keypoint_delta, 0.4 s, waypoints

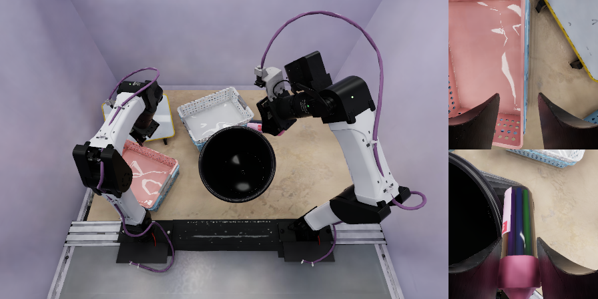R 133 500 364, -46 77 45, 71 1 70, 41. L -306 683 422, -51 86 2, 40 21 89, 48. Camera 857, 0 87 48, 100 0 0

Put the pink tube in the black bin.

R476486483525489544467487484 L499500500500499496503501505
